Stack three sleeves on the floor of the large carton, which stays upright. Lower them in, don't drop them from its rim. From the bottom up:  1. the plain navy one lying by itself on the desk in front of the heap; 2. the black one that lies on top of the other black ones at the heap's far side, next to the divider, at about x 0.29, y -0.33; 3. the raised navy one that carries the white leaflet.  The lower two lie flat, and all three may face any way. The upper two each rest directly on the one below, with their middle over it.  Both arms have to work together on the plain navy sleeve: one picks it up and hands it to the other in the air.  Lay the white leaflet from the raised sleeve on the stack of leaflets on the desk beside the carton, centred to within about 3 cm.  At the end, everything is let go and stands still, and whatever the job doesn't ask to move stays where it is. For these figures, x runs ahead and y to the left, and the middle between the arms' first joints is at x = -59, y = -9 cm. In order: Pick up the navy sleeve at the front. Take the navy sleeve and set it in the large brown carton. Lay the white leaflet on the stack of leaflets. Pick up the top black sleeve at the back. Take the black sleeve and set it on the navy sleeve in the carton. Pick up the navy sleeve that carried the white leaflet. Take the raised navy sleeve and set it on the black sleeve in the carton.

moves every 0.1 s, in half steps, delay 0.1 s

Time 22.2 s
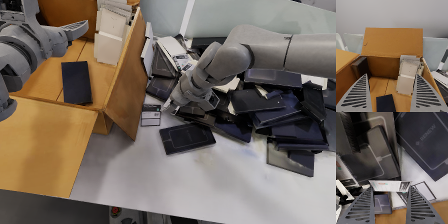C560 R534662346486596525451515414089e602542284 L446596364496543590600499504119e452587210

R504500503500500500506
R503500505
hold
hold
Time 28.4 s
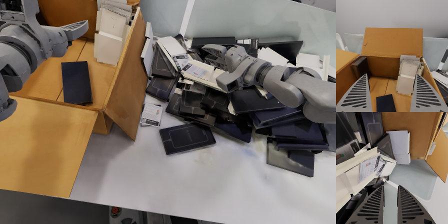C560 R561627388462550578450418528035e654558268 L446596364496543590600499504119e452587210

R513562574485540524500e423568519
R509564575486536522500e410568516
R497570560489522514500
R482556552495508505500
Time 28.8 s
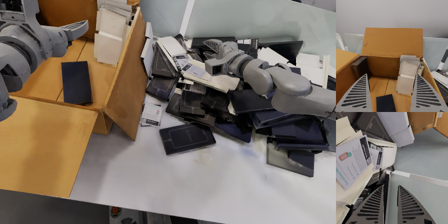C560 R565638404475552582471415545035e640569271 L446596364496543590600499504119e452587210

R475532534
R478514522
R484506509
R488500500
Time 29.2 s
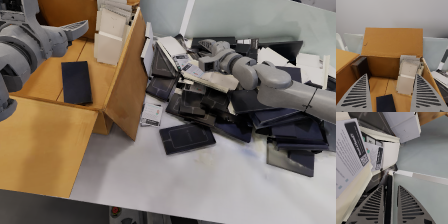C560 R562643410476553581472416546035e631572273 L446596364496543590600499504119e452587210

R492498499
R492496499
R492496499
R494496499
R494496499
R492496499
R494496499
R494496499
R494496499
R494496501
R496496501
R496498499
R496498499
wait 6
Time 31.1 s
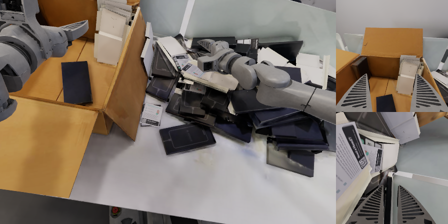C560 R561643409475553581472416546035e629572273 L446596364496543590600499504119e452587210

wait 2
R498508512
R494514521
R489522528
R486528534
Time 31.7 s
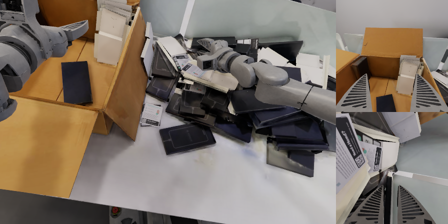C560 R561645414475553581472416546035e624574273 L446596364496543590600499504119e452587210

R485524528
R485518518
R488510508498500500465
R492504501498500500465
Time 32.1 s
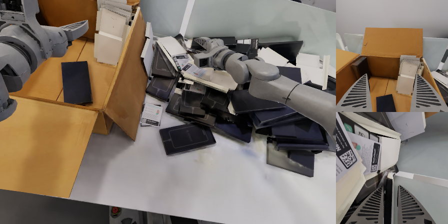C560 R559648418475553581472416546016e613575273 L446596364496543590600499504119e452587210

R496502497500500500485
R498502498500500500486
R502500500500502500486
R506502501
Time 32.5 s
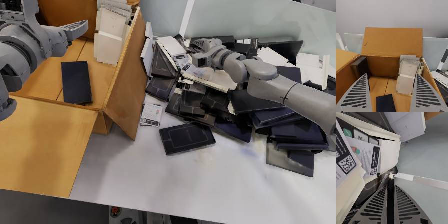C560 R558648418474553581473416546015e612576273 L446596364496543590600499504119e452587210

R504502501
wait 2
R504502501
R504502501
R504500501
R504500501
R504502501
R506502501
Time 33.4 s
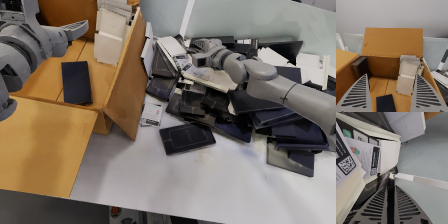C560 R558648418475553581473416546015e612576273 L446596364496543590600499504119e452587210

R504502501
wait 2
R505488497 L508500499500504502500
R505474493 L516498499500506502500
R502442480502496498490 L537496499500514502500
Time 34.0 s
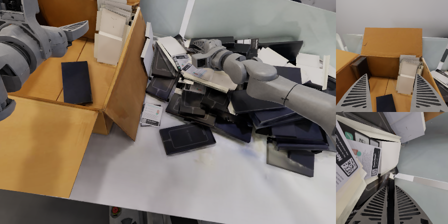C560 R558647416474553581473416547015e618574273 L447596363497543590600500503119e451586210

R496416469506490499490 L558494496499520504500
R482404454513480498490 L572492495499528506500
R468404441515474497490 L589490494497534506500e465456494
R456410431517470497490 L589486494497534506500
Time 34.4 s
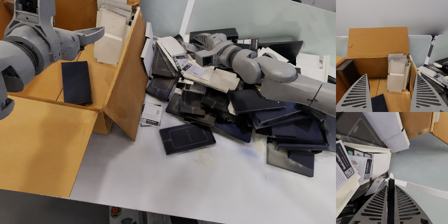C560 R551630406463548579467413538015e635568273 L463596362515545588598502483119e447581210

R450416426519466497490 L586484495499534506500
R444434415521464498490e564490471 L590484496499536506500
R438448405521462498490e554498469 L591484494499536506500
R436470395518460499490 L586480495499536506500
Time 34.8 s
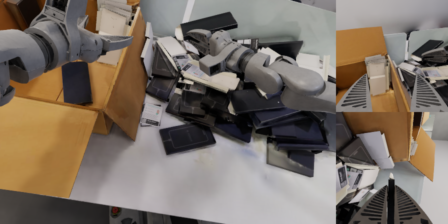C560 R538614389444537574459410514015e648564270 L483595361536548580590504457119e442572213

R434480392518460499490 L588480498499536506500
R435484390519460497490 L579476500501534506500
R433484390519460497490 L577476500501532506500
R435482399517462497490 L567478502501526504500
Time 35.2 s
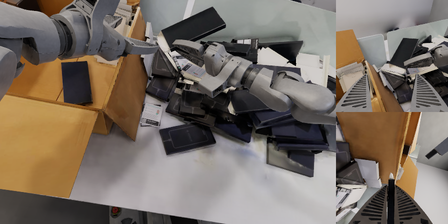C560 R524610367425528560458410489015e654563266 L503594359553551567576506435119e441563220

R440480406517464497490 L558478503501524504500
R451482422514470499490e503506494 L549484501499520504500
R462488438510476500490e501510496 L536482503502514502500
R476500455506484499490 L526488503502510502500
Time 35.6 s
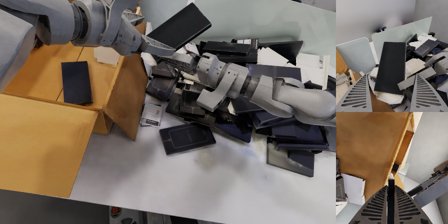C560 R513606351414523545461413471015e656563265 L513591358561553559566507425119e442558226

R485502473504490499490 L520496502502508502500
R493502484 L509496504
R496504491 L504498503
R499504496
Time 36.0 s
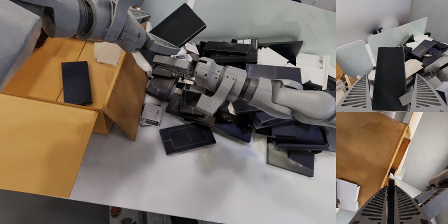C560 R512605348412523542462413468015e655563265 L515590358563553557564508423119e443557228

R499504496
R499504496
R499504496
R499504496
R499504496
R500504498
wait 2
L509508508
L516514515
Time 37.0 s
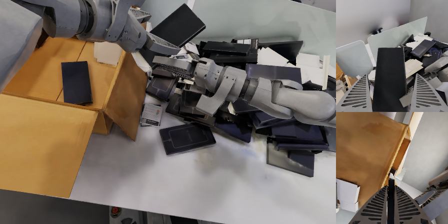C560 R511606347412523542462413468015e655563265 L516591359563553557563508423119e444558230

L522520524
L524524533
L522518526500500502500
L515508519
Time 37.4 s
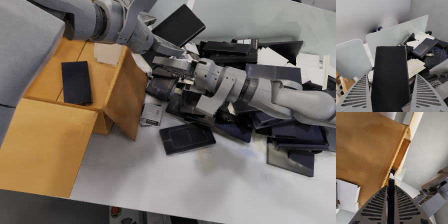C560 R511606347412523542462413468015e655563265 L520596364562554556563508423119e447559233

L506500511502500500460
L501500504502500500460
L498500502500500500473
L500500502500500500475
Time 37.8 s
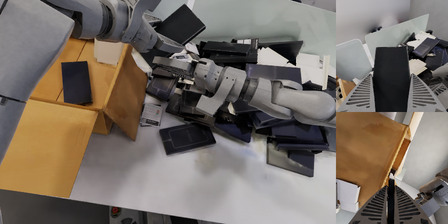C560 R511606347412523542462413468015e655563265 L521596365562554557563509423098e448558235

L500500502500500500475
L498500500500500500475
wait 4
R500500498500500500536
R502498498500500500536
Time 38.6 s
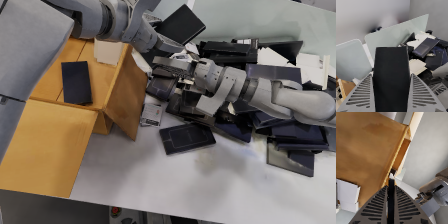C560 R511606347412523541462413468023e655563265 L521596365563554556562509422098e448558235

R504498499500500500528
R506500499500500500505
R518498493 L486502497
R529494487 L472502495
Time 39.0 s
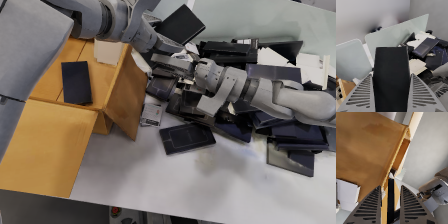C560 R513605346412523541462413468050e658563263 L520596365563554556562509422098e447558233

R562488481500508500500 L436504494500490498490
R592484476500514500500 L406504493501482496490
R614492500499534504500 L386510491501468494490
R621504518501550506500 L375514495503454492490
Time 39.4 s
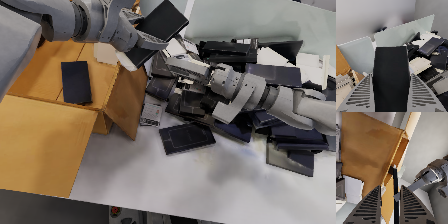C560 R527602343416521551460413471050e667561255 L502593365555550566573509432098e443561225

R612512522501556506500 L378524490501450492490
R605512525499556506500 L382532487498450491490
R599512524499556508500e495548471 L384528489498450491490
R595514523499554508500e480562486 L390526490500452490490e529574465
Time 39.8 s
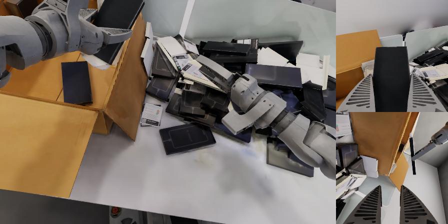C560 R549601349442516580455412486050e671566246 L473594365528546584593507465098e442571213

R592522517496554509491 L396536493500452490490e538574481
R594516517498554510491 L399550496496450489490
R603518513498554510500 L415576499488454490490
R614520511500554510500e448586474 L433600502484460489490
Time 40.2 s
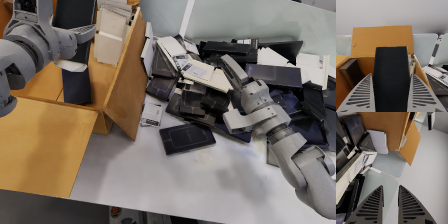C560 R570604354476514596458409503040e664579244 L450602365499547588600501501098e450583212

R623520504500550510500e460598432 L455618504477470490490
R639564483491546506500 L477626506473478491490
R636572468489538504500 L489630506471482493490
R634552468495530503500e506538410 L491628506469484492490
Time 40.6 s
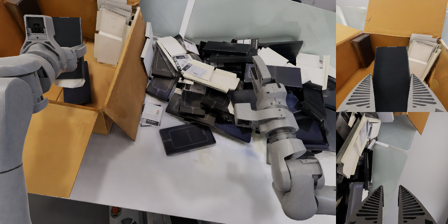C560 R595604355507511599466407513040e658592234 L442628365486562577598498520097e457586221

R635548464495528503500 L495618503463488491490
R633554459494526501500 L498606502461492493490
R628548464496524501500 L498574502467496494490e497412583
R622550467495520503500 L500550502473500493490e496402577
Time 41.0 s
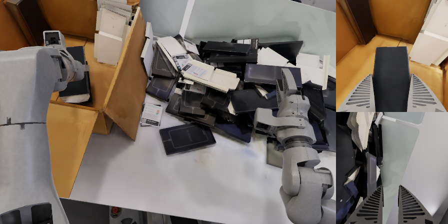C560 R622608350524511596471406518040e660596220 L443653364486582556597499525097e461577235

R594556474496514501500 L483520505482498497490
R569558480496508499500e508502447 L490504508490498498490
R547544488 L501496508
R524534492 L501494506
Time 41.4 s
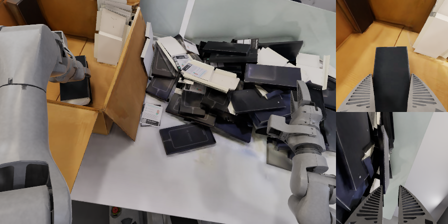C560 R636617347531513594473406521040e661597210 L440657364487587548596500527097e461565244

R515516497e494506475 L502498502
R511506498e494506479
R501514494
R503506496
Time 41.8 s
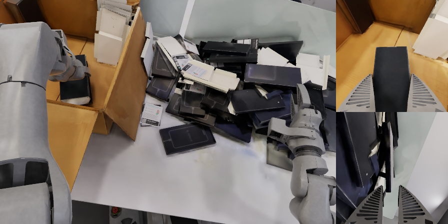C560 R638619347531513594473406522040e660598207 L440657364487587548596500527097e461564245

R502504498
R502502498
R502502498
R504504499
R504504499
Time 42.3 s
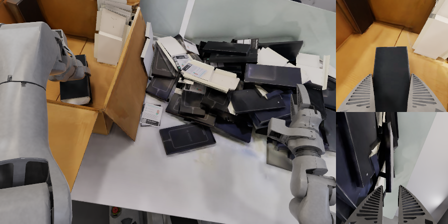C560 R638619347531513594473406521040e660598207 L440657364487587548596500526097e461564245

R502504498
R502504498
R504504499
R504504499
R508508510 L500506500
R513510521 L500514500
R520506534e479516490 L500522498
R521506542e472522487 L501526496
R514528525 L501524494
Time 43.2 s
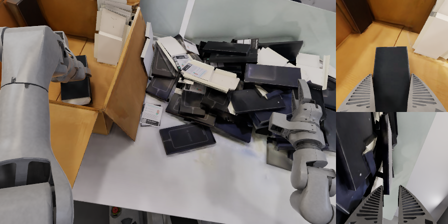C560 R641619354531512594473406521040e658600207 L441659365487586549596500526097e462564245

R513520519 L499522494
R510506510500500500461e488508490 L499514494500500500524
R507498505502500500461e488508488 L499508496500500500524
R503510496500500500482 L499504496498498500519e498496502
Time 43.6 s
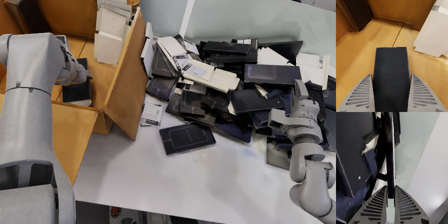C560 R641621356530512595473406521015e655602206 L441662364487586549597500526117e462565245

R505508497498500500486 L497504495
R507506497498502500486
R506502499498502500486
R506504499
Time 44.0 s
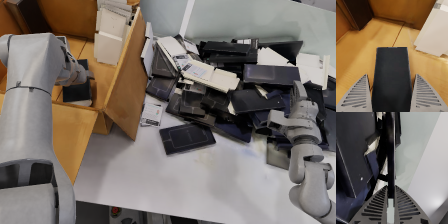C560 R641621356530512595473406521015e655602205 L441662364486587548596500526119e462565245

R506504499
R506504499
R506504499
R506504499
R506504499
R504504499
R504504499
R504504499
R504504499
R504504499
R504504499
R504504499
R504502499
R504502499
R502502498
hold
R500492498 L502484502506502501500
R496482497 L502466502512502502500
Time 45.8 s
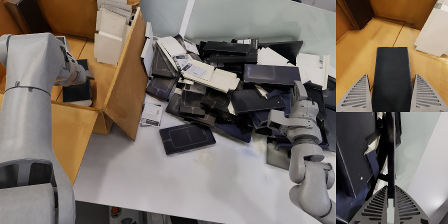C560 R642621356530513594473406522015e655602205 L441660365486585550596500526119e461568242

R482456499502498500490 L501436496526500505500
R467432500504494501490e495504493 L505410495535500506500
R430428504509484498490e491506484 L511396486537506509500
R396450501509474498490 L515388484535512508500
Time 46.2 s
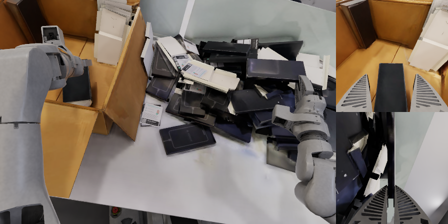C560 R636611356527511596472406519015e656601206 L441639367484570569597497525119e457580228

R382460503511468496490 L515380484531516508500e462518420
R379464506513466494490 L516374489529518507500e458496431
R379468506513466494490 L521372487527522509500
R377464506513466494490 L537374486525528509500
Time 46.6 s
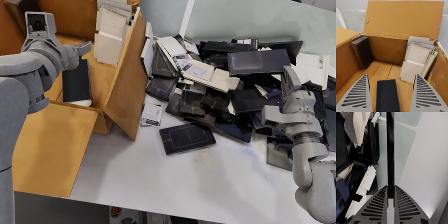C560 R614605358506504600467406506015e656601205 L446612365492552585599498511119e450582214

R377460506513466496490 L572400483518538511500
R377460506513466496490e492504513 L601422480514544513500
R377460506515466495490e489506518 L622456478508548514500
R381462507515468497490 L630478479501550514500
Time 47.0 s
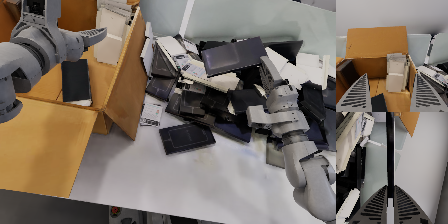C560 R590599359483496598464407490015e656601208 L467596362516543589598505480119e442575207

R381462505513468496490 L628484481501548516500
R381460505513468496490 L623474484503548517500
R391464505513470496490 L627476483501548514500
R402466504513472496490 L623472486501546514500
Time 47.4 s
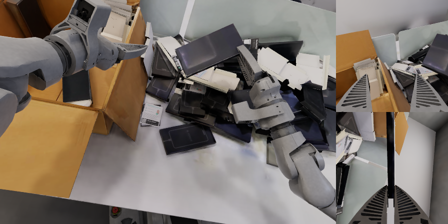C560 R568594360463490592465409476015e654601215 L496595357543547577583513446119e439566212

R420470502511478498490 L620470489503546515500
R437476501509482498490 L615466493504544513500
R452482497506488499490 L594468495504536509500
R464484496504492499490 L578470498505528507500
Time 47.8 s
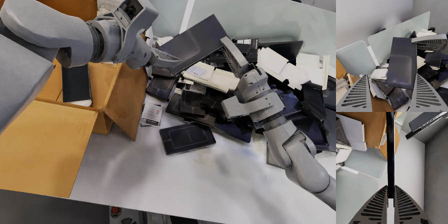C560 R557591362452487587467411468015e652602220 L521593354560552561561520423119e440558222

R477488494504494501490 L553480499503520507500
R485492493 L535484500501512504500
R487494494 L514490503e508504512
R487494494 L504496501e505508505
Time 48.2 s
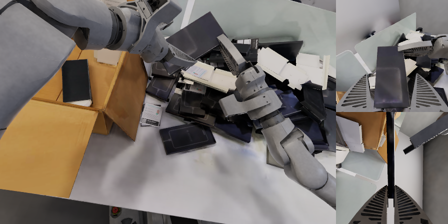C560 R555590362451486586468411467015e651602221 L529590354565553555552522418119e442556228

R487494492
R487494492 L498506500
R487494492 L498504500
R487494492 L496504499
R487494492 L496504499
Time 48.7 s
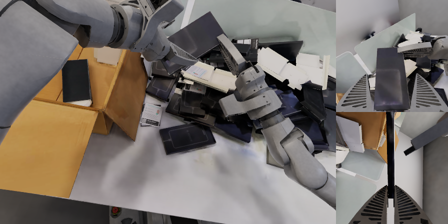C560 R555590362451486586468411467015e651602222 L529590354565553555552522417119e443556229

R491494494 L498504500
R494494497 L498504500
R496496497 L496504499
R496498497 L496504499
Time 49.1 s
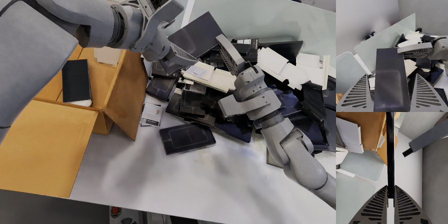C560 R554589361450485586468411466015e651602221 L529590354565553555552522417119e443556229

L498504500
L498502500
L496502499
L496504499
L504510509
L511518516498496500500
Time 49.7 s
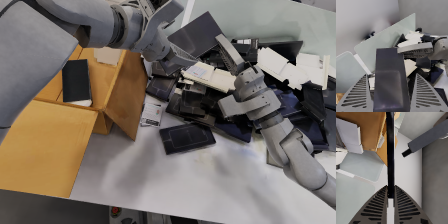C560 R554589361450485585468412466015e651602221 L529591354565553555552522418119e444557229

L522524524498494500500
L527528529498494500500
L524522523498494500500
L515516517
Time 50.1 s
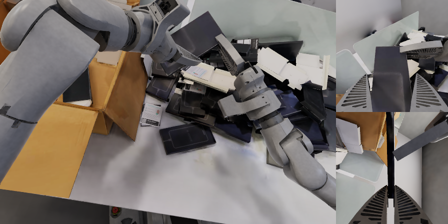C560 R554589361450485585468412466015e651602221 L534595359563553557556520419119e447559233

L507510507498498500460
L499504504500498500460
L500500500500500500471
L500500500500500500471
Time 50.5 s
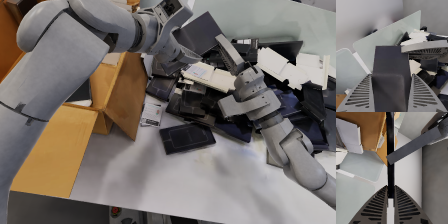C560 R554589361450485585468412466015e651602221 L535596360562553557556520420102e448560234

L500500500500500500471
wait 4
R502500500500500500536
R502500498500500500536
R503500496500500500528
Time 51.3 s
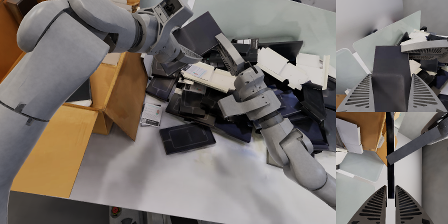C560 R554589361450485585468412466045e651602221 L535596360562553557556520420102e448560234

R505502497500500500506
R513508486 L482502497
R520510477 L469504494
R541512453 L428504495500490498490
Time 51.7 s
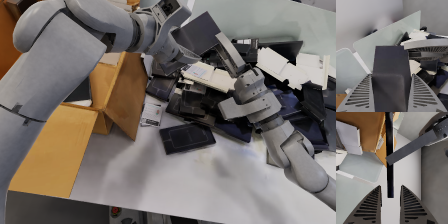C560 R554589357449485585469412465050e654600218 L532596359562553557556520420102e446560231

R554518427 L395506495501480496490
R561530411 L374510497499468492490
R562532408 L365514502498458489490
R553530420 L364522502498452487490
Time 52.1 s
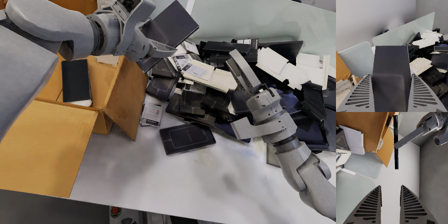C560 R564591341450483585469412464050e664595207 L506593361551548571574518435102e442564220

R544528435 L368524500498452487490e503558438
R532520459 L370528497496452487490e513562450
R523516476 L376528500497452485490
R516508491 L380526500497452485490
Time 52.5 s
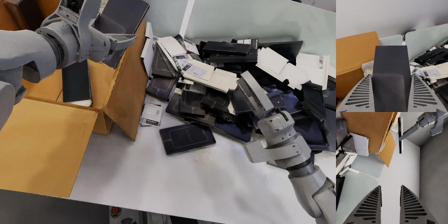C560 R570594331449484585469412465050e670588200 L476594363525544586594511467102e443574210

R510504500 L377524504497452485490
R508500503 L389548506492454486490
R508500503 L395574507488454486490
R508500503 L428606507480462486490
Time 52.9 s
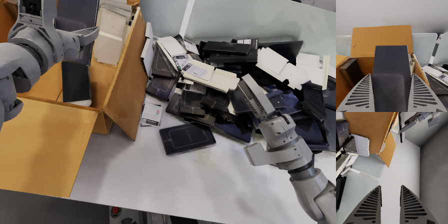C560 R570595330449485585469412465050e671588199 L450603364498546589600501502102e449583211

R508500503 L456624508475470489490
R508500503 L478628508473478493490
R506500503 L488630508471482493490
R504500503 L491622504465484492490
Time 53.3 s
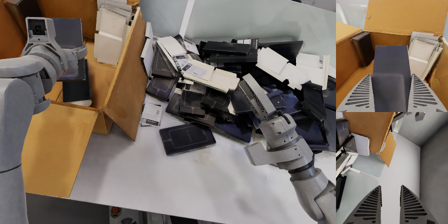C560 R571594331450485585468412465050e671588199 L442631365485563576598498521102e456584221

L494614501459488492490
L498586502459494492490e502408600
L496562501461498493490e499378604
L483532503476498496490
